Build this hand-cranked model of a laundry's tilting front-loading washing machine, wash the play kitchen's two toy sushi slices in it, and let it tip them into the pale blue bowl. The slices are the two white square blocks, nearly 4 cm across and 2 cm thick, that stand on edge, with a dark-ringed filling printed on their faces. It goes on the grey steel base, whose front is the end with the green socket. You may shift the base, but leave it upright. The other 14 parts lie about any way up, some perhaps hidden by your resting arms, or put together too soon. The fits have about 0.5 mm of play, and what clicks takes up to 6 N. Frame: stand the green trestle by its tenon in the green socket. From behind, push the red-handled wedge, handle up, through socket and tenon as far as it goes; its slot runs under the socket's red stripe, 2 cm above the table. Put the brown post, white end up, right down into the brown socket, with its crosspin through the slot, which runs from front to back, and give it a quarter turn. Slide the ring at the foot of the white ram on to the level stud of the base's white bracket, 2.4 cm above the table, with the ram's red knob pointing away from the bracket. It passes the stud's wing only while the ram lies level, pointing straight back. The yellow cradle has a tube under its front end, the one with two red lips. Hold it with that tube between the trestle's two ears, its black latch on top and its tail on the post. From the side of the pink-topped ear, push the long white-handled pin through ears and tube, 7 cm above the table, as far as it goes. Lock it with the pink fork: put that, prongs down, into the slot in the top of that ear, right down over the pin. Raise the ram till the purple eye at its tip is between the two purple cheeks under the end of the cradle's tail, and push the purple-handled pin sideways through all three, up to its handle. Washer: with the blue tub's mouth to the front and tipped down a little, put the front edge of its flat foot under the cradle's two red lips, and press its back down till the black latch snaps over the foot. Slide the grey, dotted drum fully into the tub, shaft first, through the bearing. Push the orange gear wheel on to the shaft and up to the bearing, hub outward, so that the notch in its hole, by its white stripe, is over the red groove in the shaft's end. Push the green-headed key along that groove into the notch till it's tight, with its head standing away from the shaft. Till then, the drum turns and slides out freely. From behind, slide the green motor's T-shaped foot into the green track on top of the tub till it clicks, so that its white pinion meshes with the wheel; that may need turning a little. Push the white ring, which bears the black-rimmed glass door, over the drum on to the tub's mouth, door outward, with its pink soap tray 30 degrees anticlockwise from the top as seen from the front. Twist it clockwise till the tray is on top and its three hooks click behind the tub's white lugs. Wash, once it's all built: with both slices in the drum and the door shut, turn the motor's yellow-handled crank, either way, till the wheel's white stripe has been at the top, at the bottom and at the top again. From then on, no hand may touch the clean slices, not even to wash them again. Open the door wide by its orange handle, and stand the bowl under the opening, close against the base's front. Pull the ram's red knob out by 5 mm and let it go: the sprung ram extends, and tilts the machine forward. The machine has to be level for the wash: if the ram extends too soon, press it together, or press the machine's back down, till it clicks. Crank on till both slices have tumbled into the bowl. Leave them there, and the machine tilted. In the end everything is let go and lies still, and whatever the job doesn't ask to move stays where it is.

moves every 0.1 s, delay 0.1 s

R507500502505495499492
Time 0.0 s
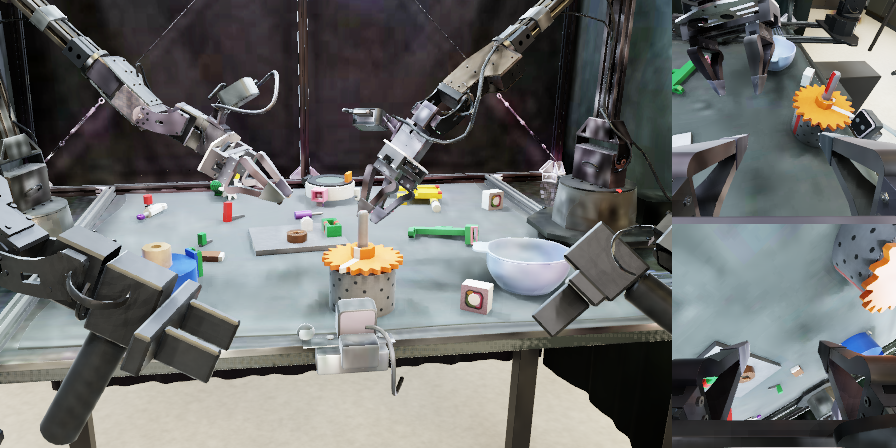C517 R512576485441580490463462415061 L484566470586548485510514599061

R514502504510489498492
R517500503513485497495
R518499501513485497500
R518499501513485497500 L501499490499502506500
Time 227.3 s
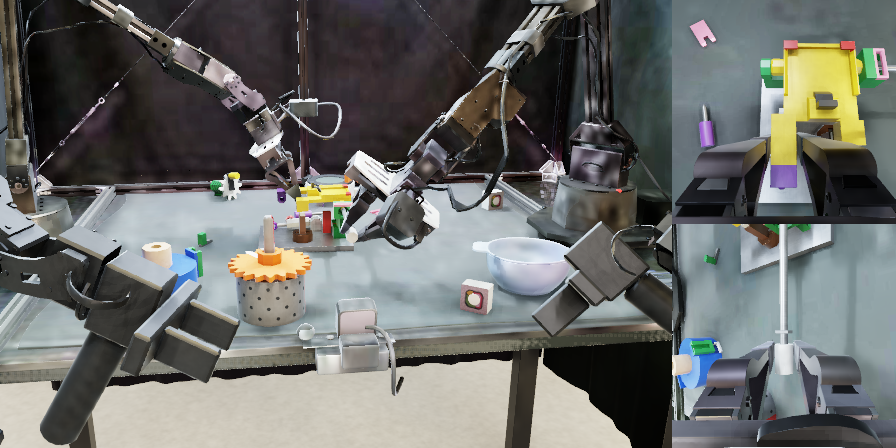C517 R505579473438573529577563504015 L484581523553585504490502599016

R499496506
R500496505
R500496504
R500496505
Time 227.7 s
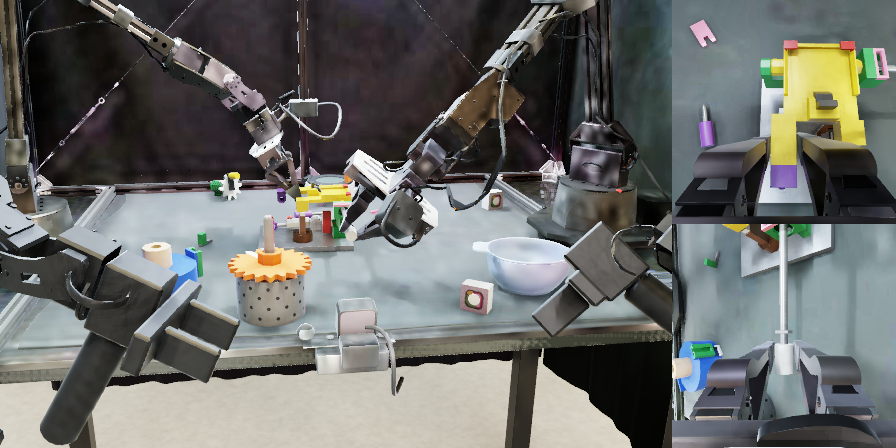C517 R505579475438573530577563504015 L484581523553585504490502599016

R500496504
R499497504
R499497503
R499497503
R500497502
R500497502
R500497502
R500497502
R500497502
R499497501
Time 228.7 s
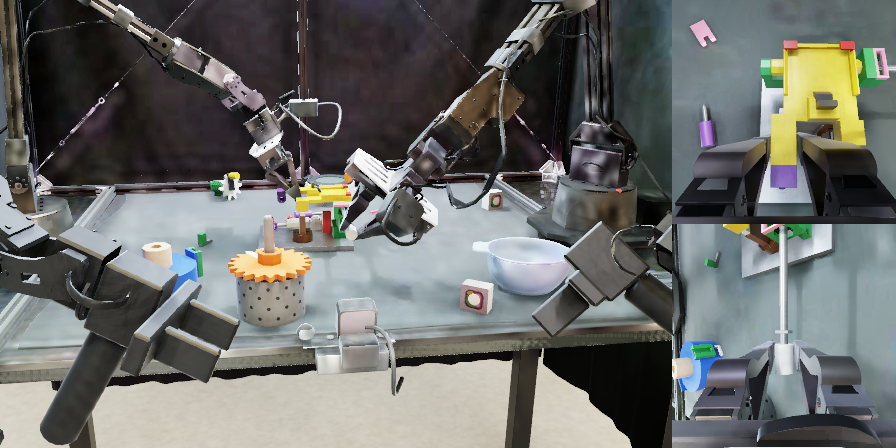C517 R505579475438573529577564504015 L484581523553585504490502599016

R499498502
R500498501
R500498501
hold
R500499502
R500499502
R499498501
R499498501
hold
R499499501
R499499506
R500498510
R499498513
R498499515
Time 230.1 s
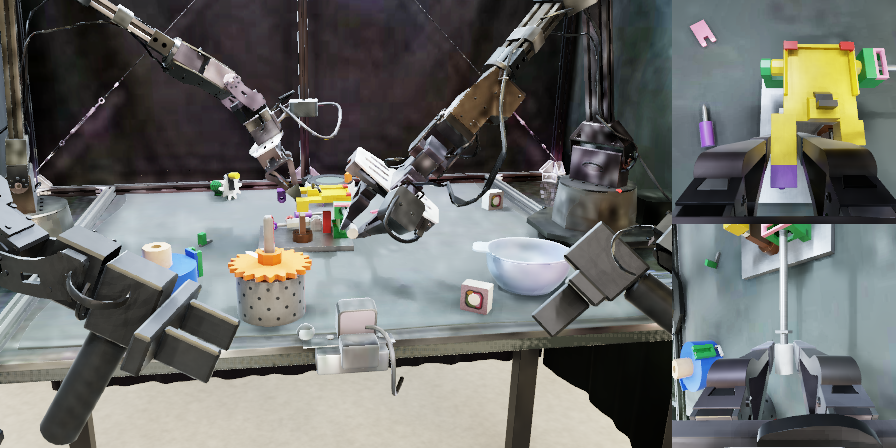C517 R505579477438573528577563504015 L484581523553585504490502599016

R498500513
R498500513
R497500516
R496500519
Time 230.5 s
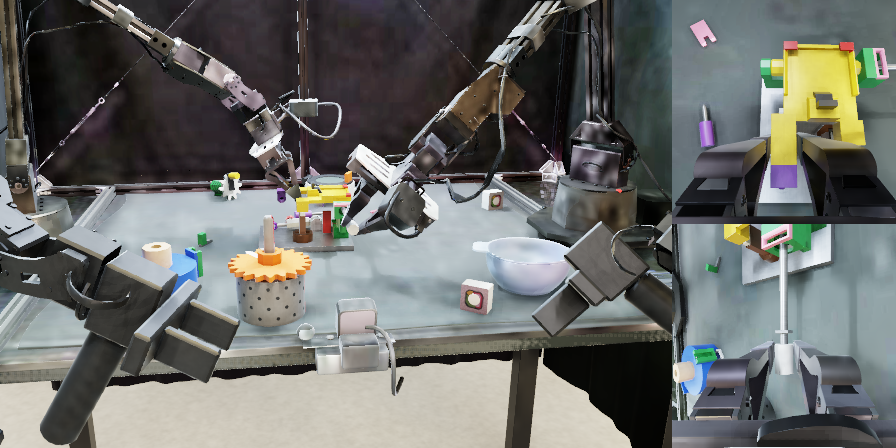C517 R505578479438573527577564505015 L484581523553585504490502599016

R495500522
R494501525502502500490
R493500528502503500490
R493500531503504500490
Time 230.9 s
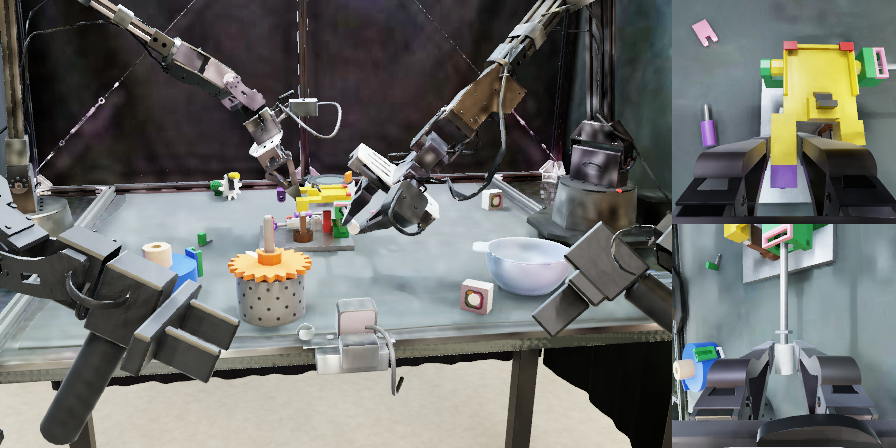C517 R506578479437573524577564506015 L484581524553585504489502599016

R492500533503504500490 L500500498
R492500535503504500490 L500500497
R492500532502505500490 L501499496
R493500532502506500490 L500500496
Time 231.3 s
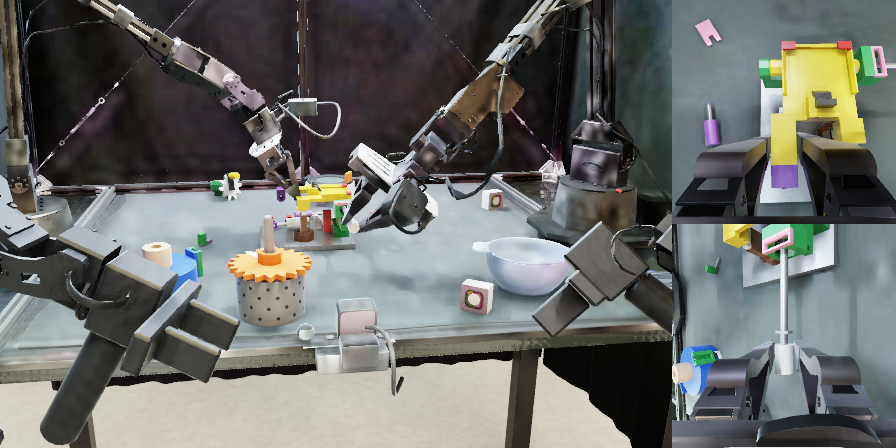C517 R505579483437574524577564507015 L484581525553585505488501599016

R494499528502505500490 L501500495
R494499528502505500490 L501500495
R493499530502505500490 L501500495
R493499530502505500490 L501500495
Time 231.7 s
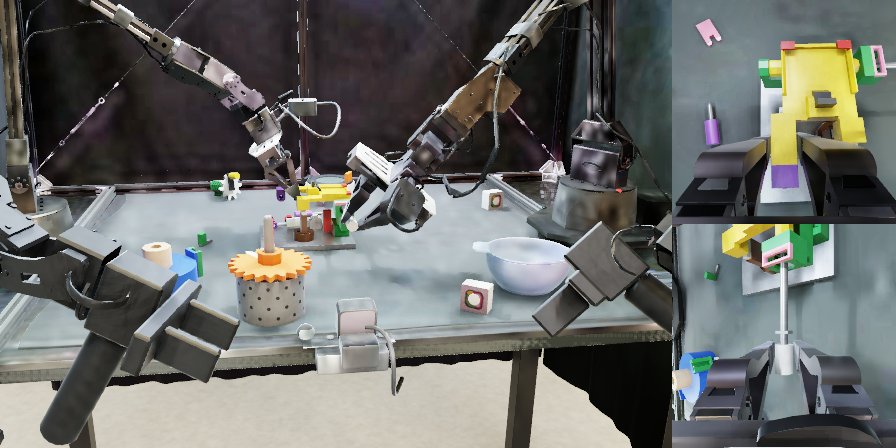C517 R505579485437574525577563507015 L484581525553585505488501599016

R493498529501505501490 L501500495
R494499526501505501490 L501500495
R494498522501505501490 L501500495
R495498518501504500490 L501500495
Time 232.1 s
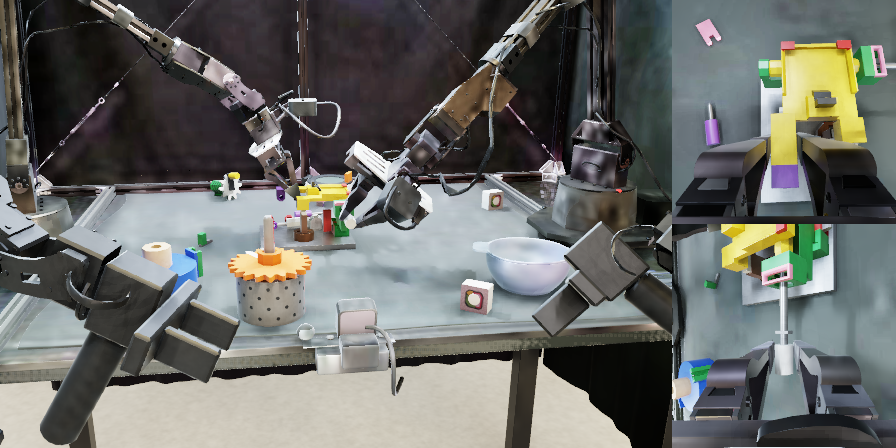C517 R505579489437574526577563507015 L484581525553585505489501599016

R495499516501504500490 L501500495
R495498516501504501490 L501500495
R496498515501504501490 L501500495
R496498515501504501490 L501500495
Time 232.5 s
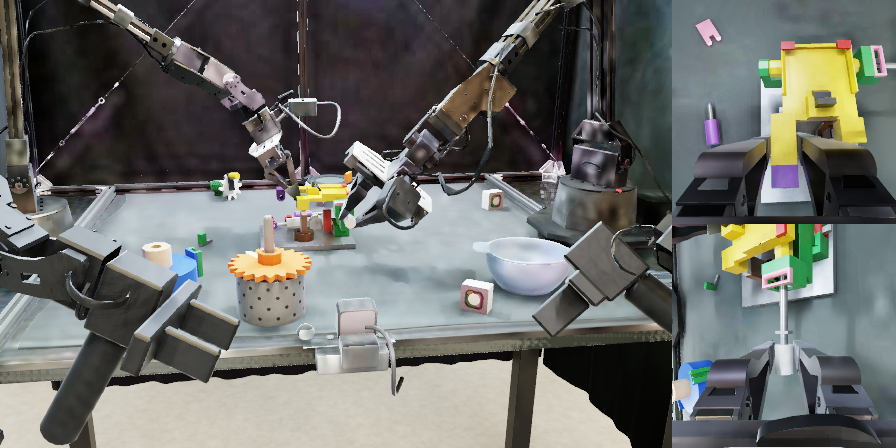C517 R505579490438574526577563507015 L484581525553585505489501599016

R496498514500504501490 L501500495
R496498514500504501490 L501499495
R495498513501504501490 L501500495
R496498513501504501490 L501500495
R496498512501504501490 L501500495
R496498513500504501490 L501500495
R496498513500504501490 L501500495
R496498513501504501490 L501500495
R495498513501504501490 L501500495
R496498513500504501490 L501499495
R496498512500504501490 L501500495
R496498512501504501490 L501500495
R497499509501504501514 L501500495
R497499506501504501512 L501500495
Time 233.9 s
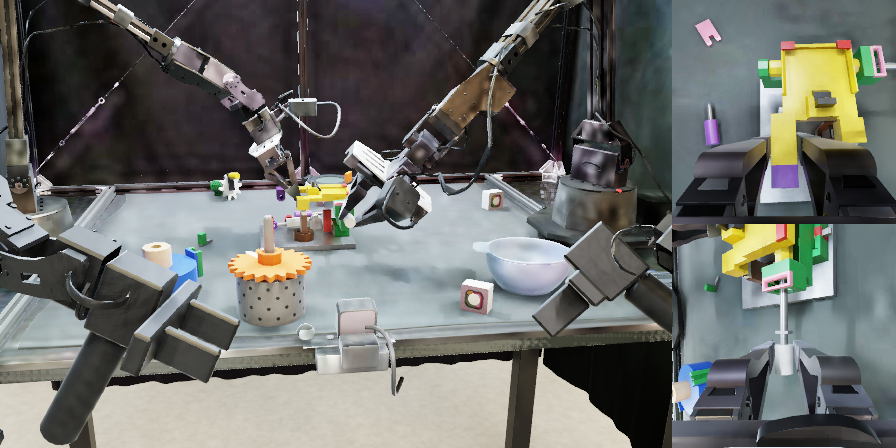C517 R505579490438574526577563507016 L484581525553585505489501599016

R498500503501503500510 L501500495
R499501491 L501500496
R499501485 L500500497
R500501487 L501499497
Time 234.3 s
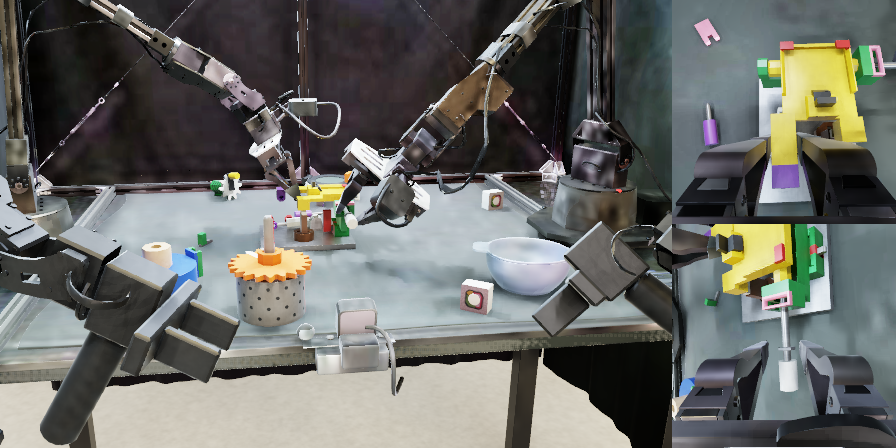C517 R504579494439573530577563504027 L484581524553585505489502599016

R501501488 L500500497
R500502490 L500500497
R499502491 L500500497
R499501491 L500500497
R499501491 L501500497
R500501491 L501500498
R500501491 L500500498
R500501491 L500500498
R499502491 L501500497
R499501491 L500500498
R499501491 L501500498
R500502491 L501500498
R500502491 L500500498
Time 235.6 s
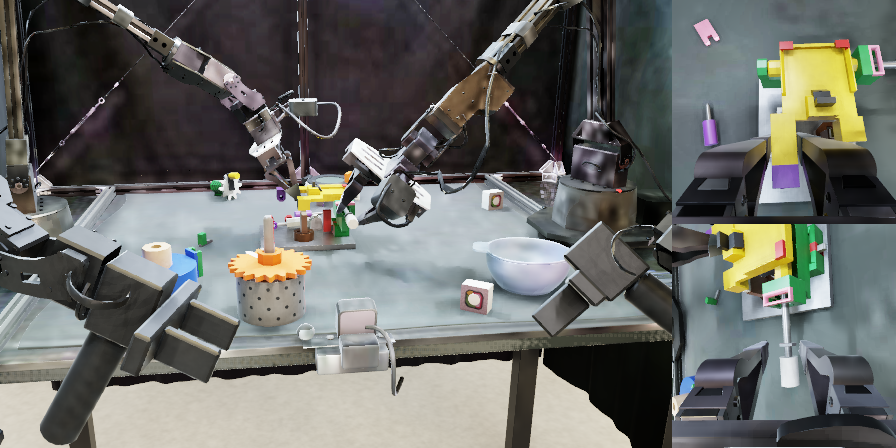C517 R505579493439573530577563504027 L484581524553585505489502599016

R500501492 L500500498
R499501493 L500500498
R499501493 L500500498
R499501493 L500500498
R499501493 L500500498
R499501493 L500500498
R499501493 L501500498
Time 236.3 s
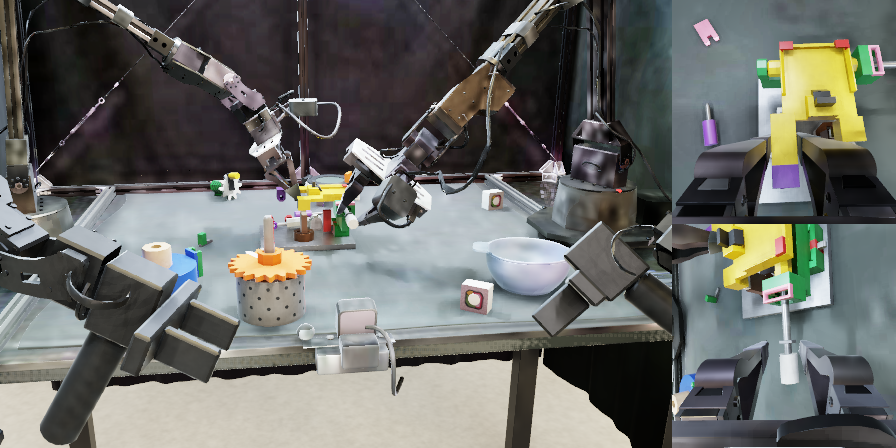C517 R505578492439573530577563505027 L484581524553585505489502599016

R499502494 L500500498
R499502498 L501499498
L500500498
L500500498
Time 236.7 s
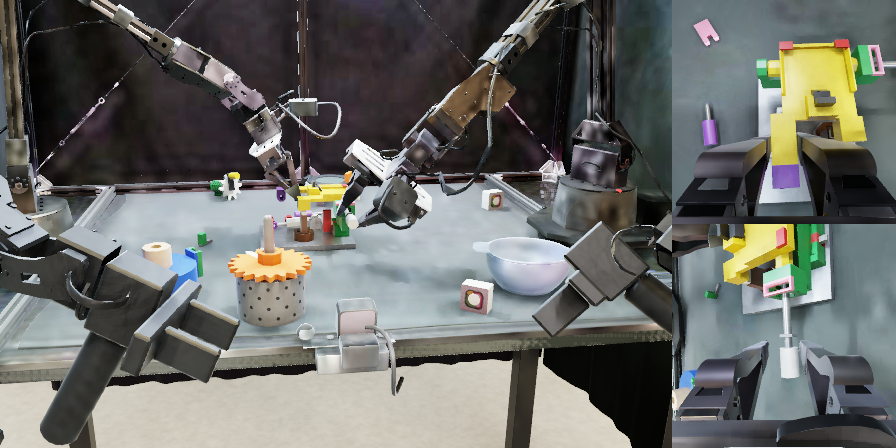C517 R505579491438573529577563505027 L484581524553585505489502599016

L500500498
R500500492 L502499499
R501500485499499500500 L502499500
R501499486
R502499487500499499500 L501500501500499500490
R503499488500499499500 L500501501
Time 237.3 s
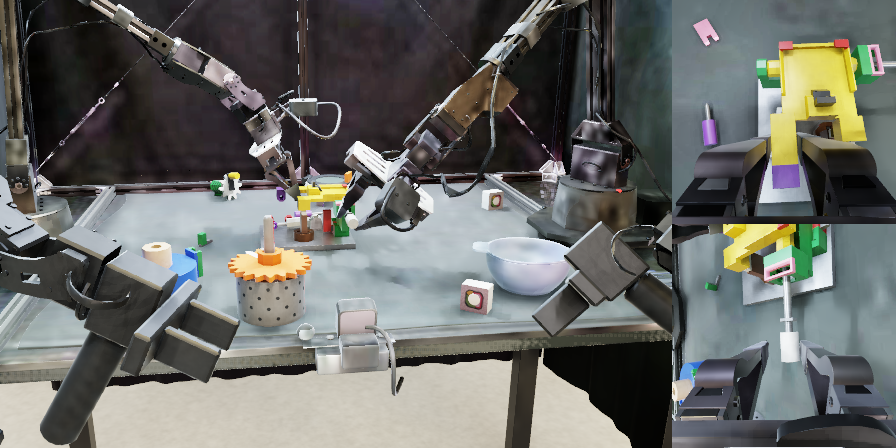C517 R505579487438573528577563505027 L484581524553585505489502599016

R503500490 L499501501
R503500491 L500500502
R502500492501498499500 L501500501
R502499493 L501499502501499499490
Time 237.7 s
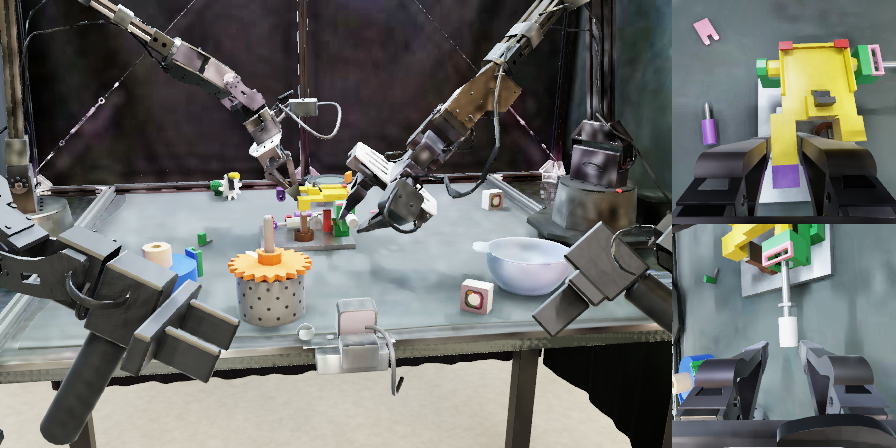C517 R506579484439574528578563505027 L484581524553585505488502599016

R502499493
R502499493
R502500494
R502500494500498499500
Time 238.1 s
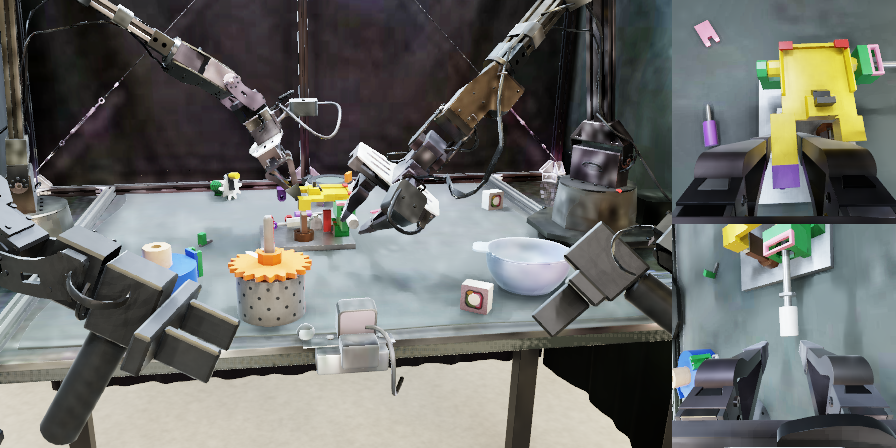C517 R506578482439574527578562506027 L484581524553585505489501599016

R501500497
hold
hold
hold
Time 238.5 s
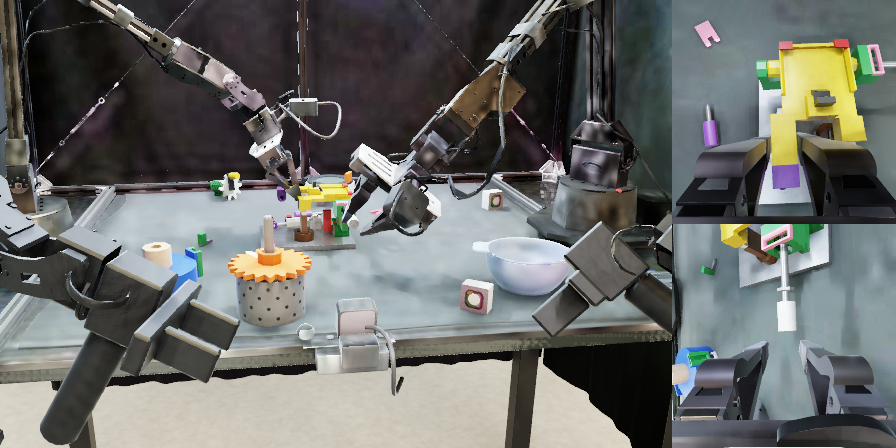C517 R507579481439575527578562507027 L484581524553585505489501599016

hold
hold
R500499500501500500473 L500500502500501500490
R500499499500500500473 L501500503500502500490
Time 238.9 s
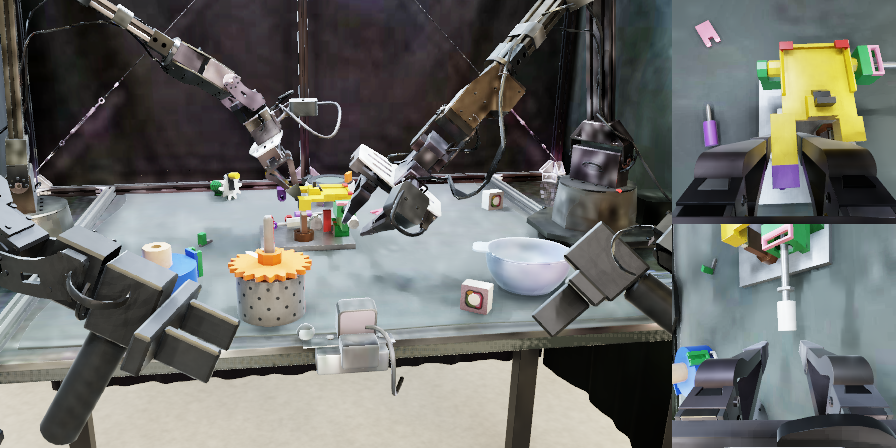C517 R507579481439575527579562507020 L484581524553584505488501599016

R500499499500500500486 L500500502
L499501502
R500498503 L499501502
R500496506 L499501502
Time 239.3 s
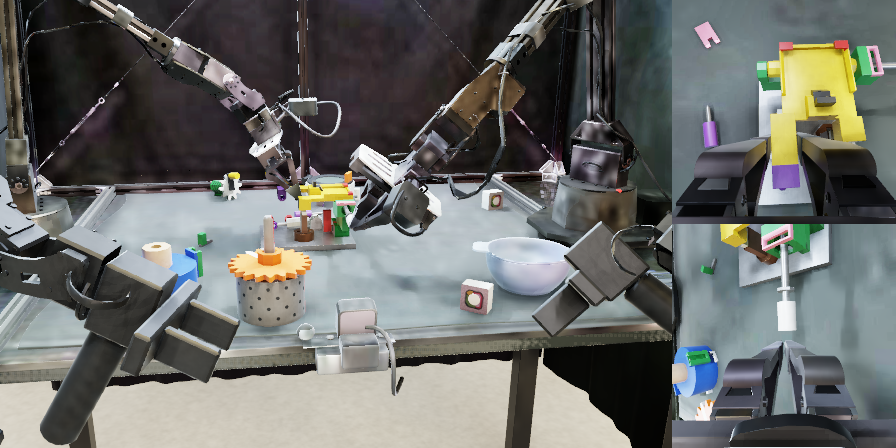C517 R507579481439575527579561507000 L484580524554584505489501599016

R500497509
R500498511
R500500514
R500501514 L499501502
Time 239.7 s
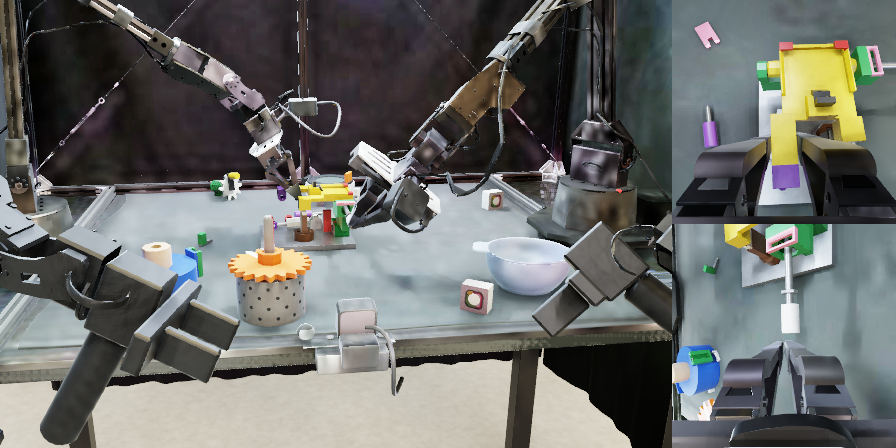C517 R506578482439575526578562508000 L484580524554584505489501599016

R500500514 L499501502
R501500514
R500500514 L500501502
R500501515 L500501502
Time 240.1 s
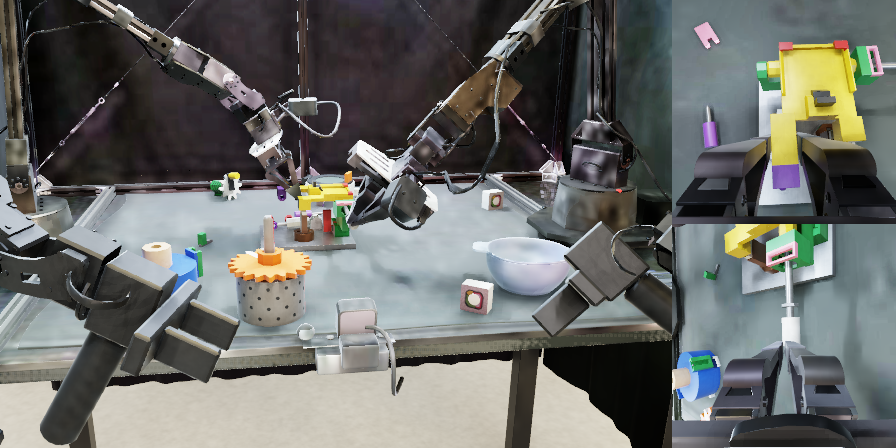C517 R506578485438575525578562508000 L484580524554584505489501599016

R501502516 L500500502
R501502516 L499501502
R501502516 L500500502
R502503516 L500501502
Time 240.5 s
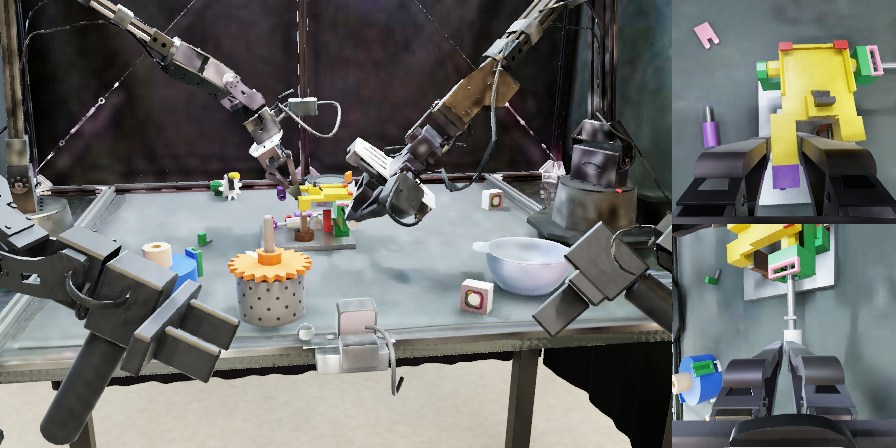C517 R505578487438574525578562508000 L484580524554584505489501599016

R502503514 L500501502
R502503513 L500500502
R502503513 L500500502
R502503513 L500501502
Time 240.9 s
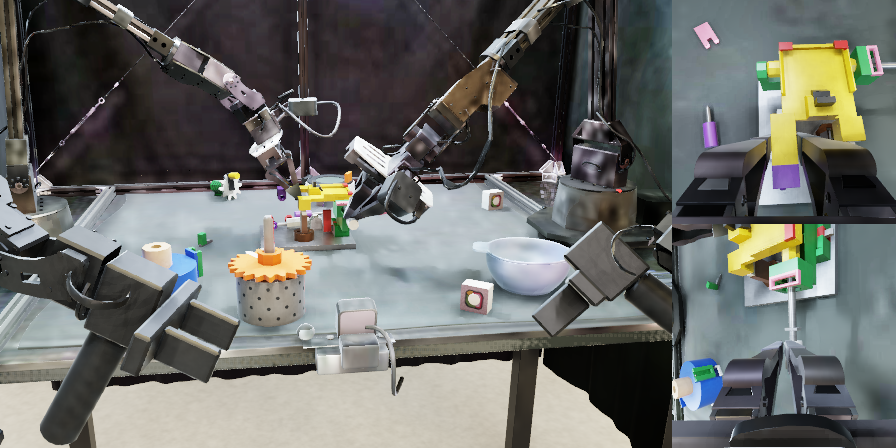C517 R505577490438574525578562508000 L484580524554584504489501599016

R502503513 L500500502
R502503513 L500500502
R503504513
R503504513
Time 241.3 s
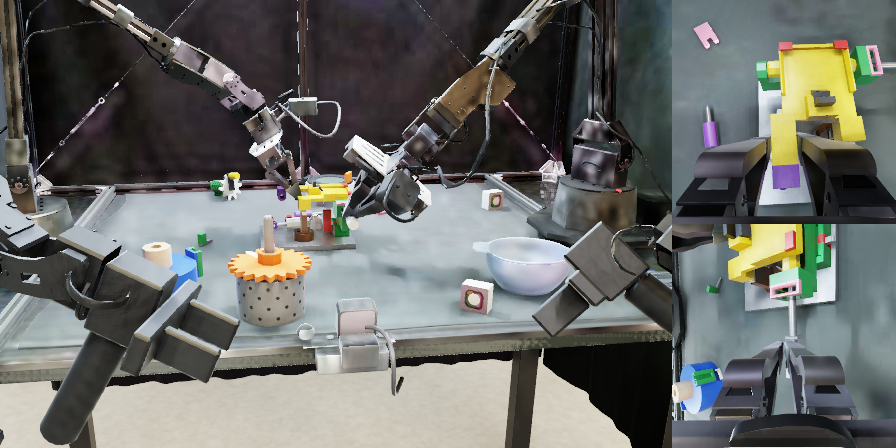C517 R504577492438574525578562508000 L484580524554584504490501599016

R502503513
R502503512
R503503509
R502502508
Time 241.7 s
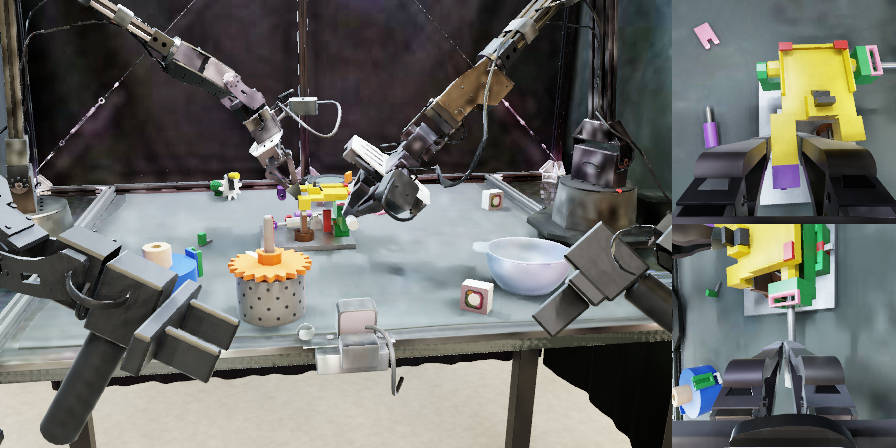C517 R504578494438574525578562508000 L484580524553584504490501599016

R503503508
R503503507
R503503507
R503503507
R503503507
R503503507
R502502506
R502502505
R502502505
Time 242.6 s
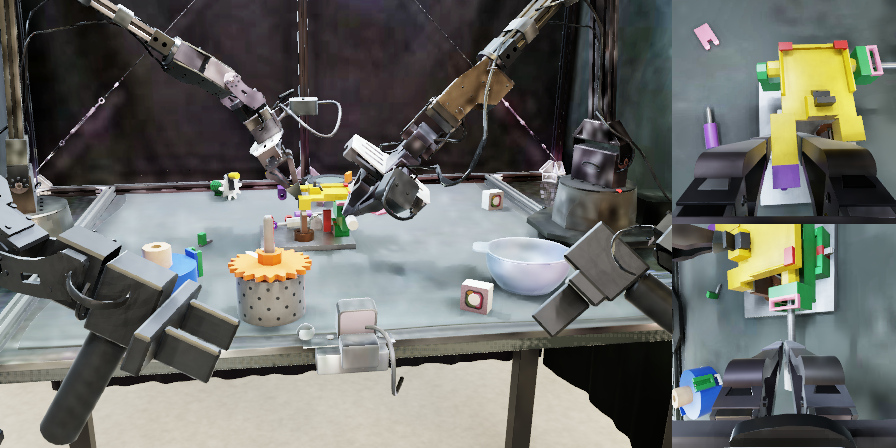C517 R504577494438574525578562508000 L484580524553584504490501600016

R501502504
R501503502
R501502498
R500501498
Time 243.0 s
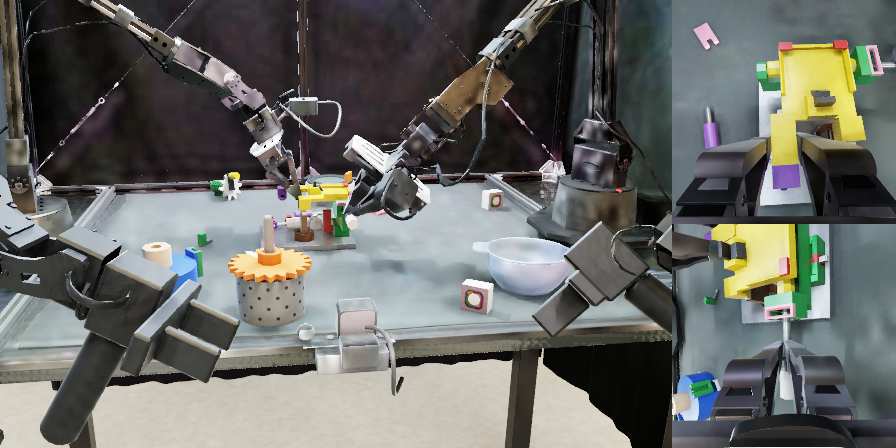C517 R505578496439575527578562507000 L484580524553584504490501600016

R500501498
R500501498
R500501498
R500501497
R500501498
R500501498
R500500498
R500500498
hold
R505492498
R510484496
R510485487
R508491481
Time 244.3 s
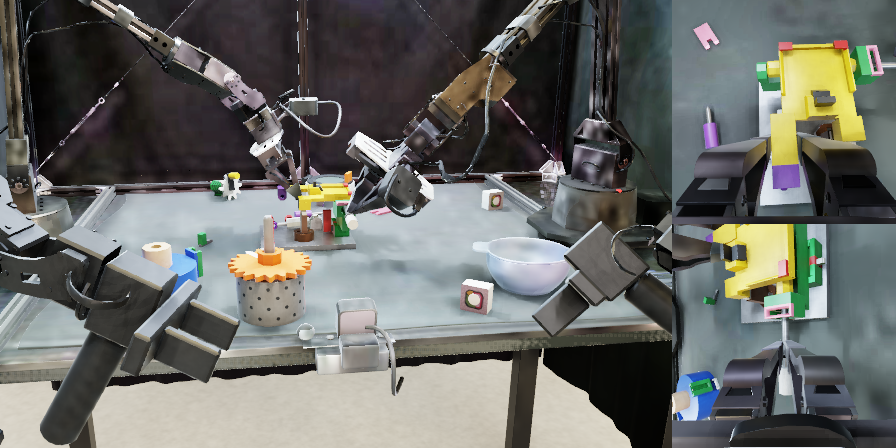C517 R507576496440575527579561507000 L484580524553584504490501600016

R506496476
R503495474
R501497473
R501497473
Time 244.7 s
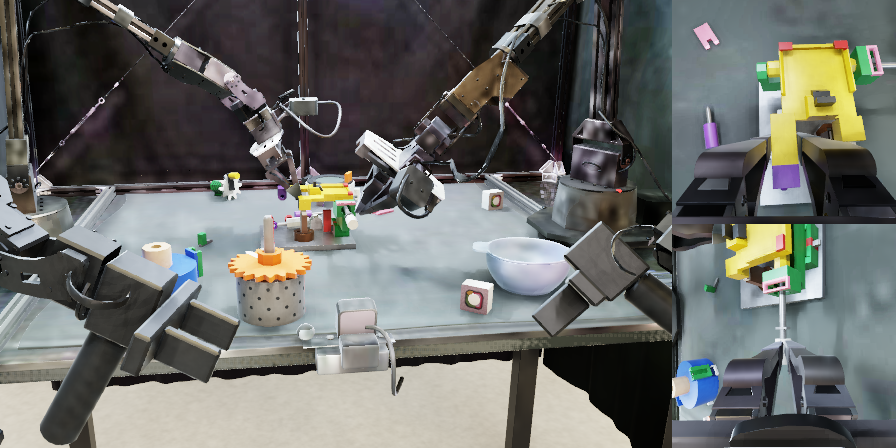C517 R509575489440575527579560508000 L484580524553584504490501600016

R500497481
R498499483
R497499484
R497500486
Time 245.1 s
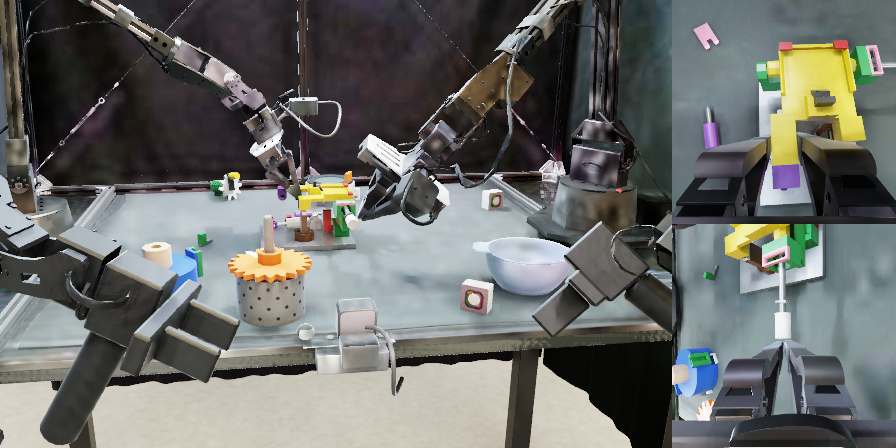C517 R510576483440575527579560509000 L484580524553584504490501600016

R495501489
R493503493
R492504495
R492504496
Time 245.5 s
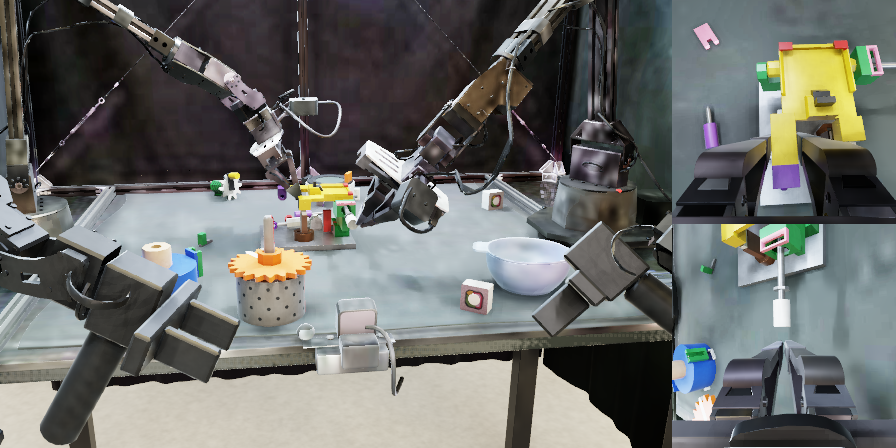C517 R509578480440575527579560509000 L484580524553584504490501600016

R492503496
R492501497
R493501498
R494498499
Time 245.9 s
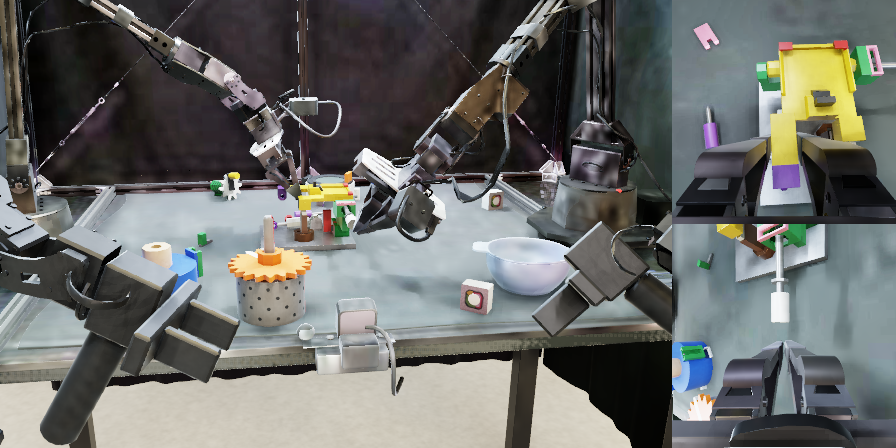C517 R508580479440575527579560509000 L484580524553584504490501600016

R495496500
R495496500
R495496501
R495496500
R495496501
R495496501
R496496500
R496497500
R496496500
R496497500
R496496500
R496496500
R496496500
R496496500
R496496500
R496497500
R497497500
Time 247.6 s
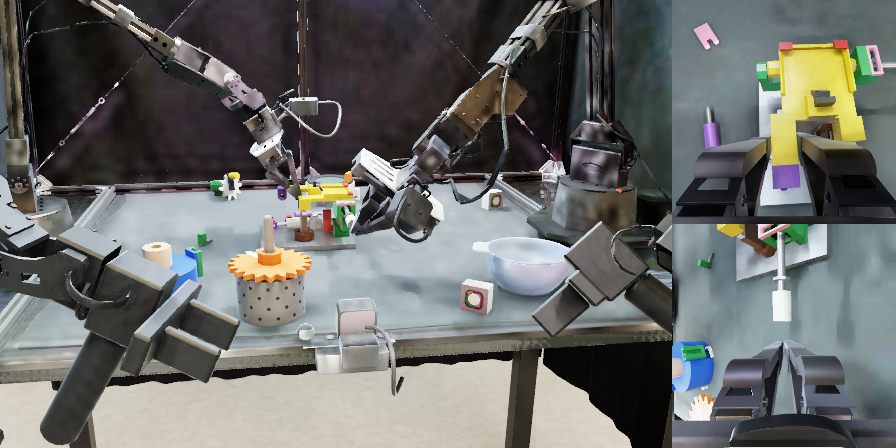C517 R507580479439575527579561509000 L484580524553584504490501600016

R499498500
R499499500
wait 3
R499498503
R500496506
R500497508
R500497509
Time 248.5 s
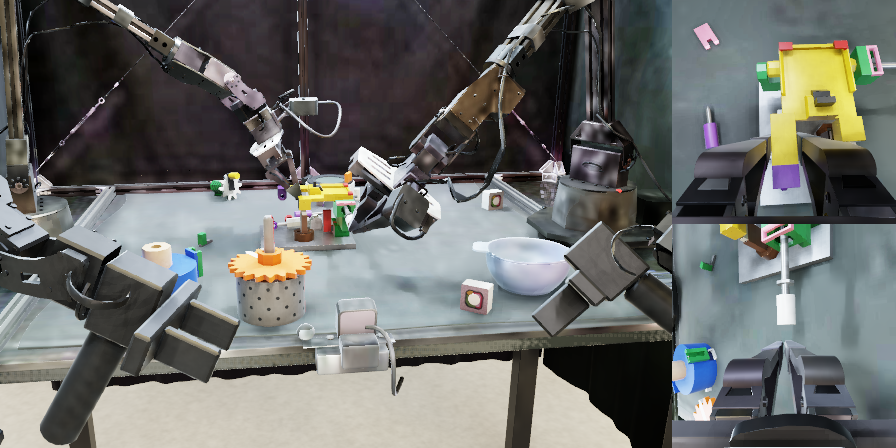C517 R506579480439575527579562507000 L484580524553584504490501600016

R502500509
R502500509
R502500509
R502501510
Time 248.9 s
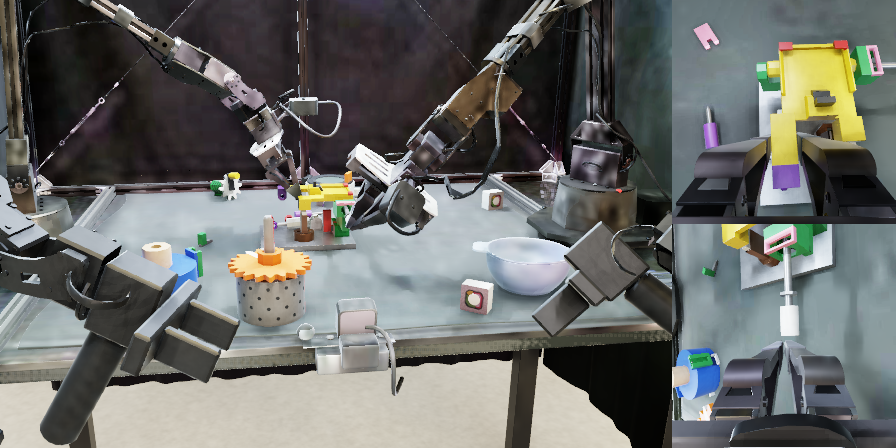C517 R506579482439575526578562506000 L484580524553584504490501600016

R503501510
R502500510
R502500511
R502501513
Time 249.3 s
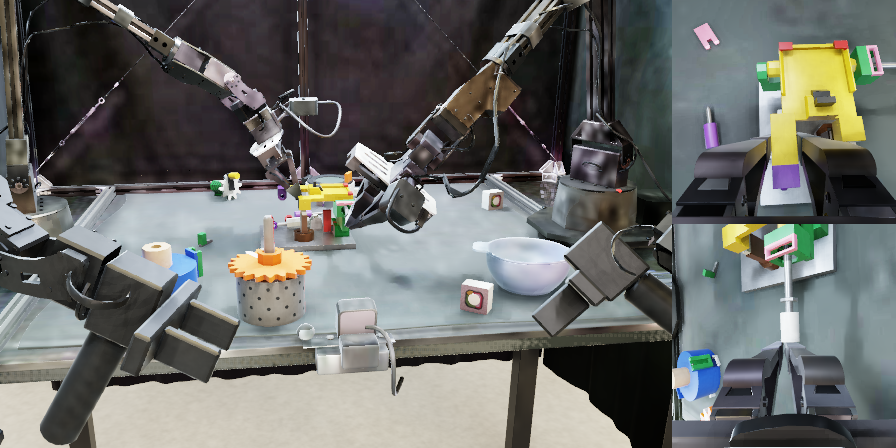C517 R505579484438575525578562507000 L484580524553584504490501600016

R502501512
R502502511
R502502508
R503502505
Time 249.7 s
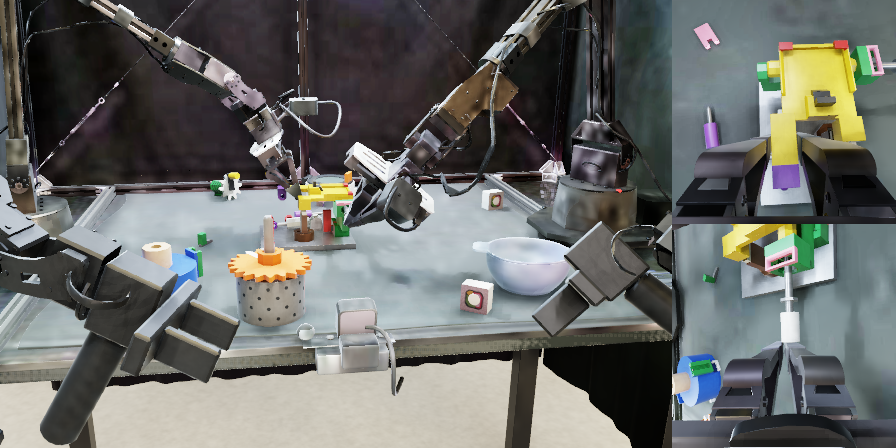C517 R505579486438574526578562507000 L484580524553584504490501600016

R504502504
R503501503
R503501503
R504502504
R503501503
R503501503
R504502504
R504502504
R503501503
R503501503
R503501503
R503501503
R503501503
R503501506
R503501508
R503500509
R502500509
R501500508
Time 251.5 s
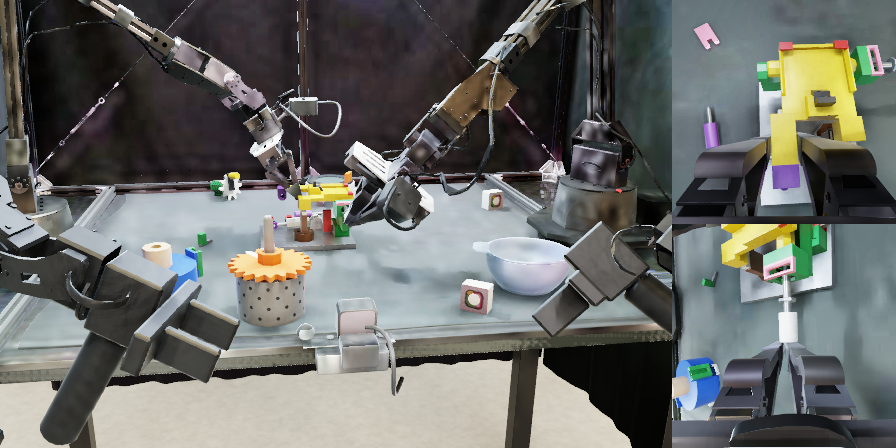C517 R505579488439575526578562507000 L484580524553584504490501600016

R502500509
R501500509
R501500509
R501500509
